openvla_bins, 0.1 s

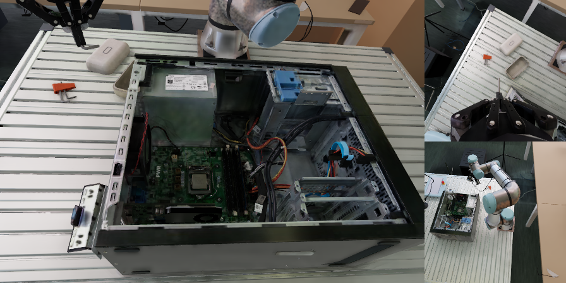R -229 -179 441, -10 60 80, 85 -37 38, 3. Camera 484, 10 -60 -80

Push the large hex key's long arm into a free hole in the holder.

112 135 140 127 131 133 0
